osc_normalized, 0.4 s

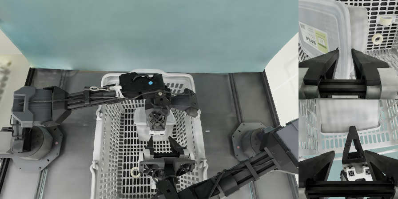R -29 -41 258, 81 10 -57, -3 99 12, 47. L 48 -22 208, -17 0 -99, -98 -2 17, 19. Camera -142 8 840, 40 -2 -92, 0 -100 2

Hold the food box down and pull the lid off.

[0.068, 0.071, -0.159, -0.157, -0.144, -0.017, -0.44, 0.003, -0.002, 0.004, 0.000, 0.000, 0.000, 1.00]
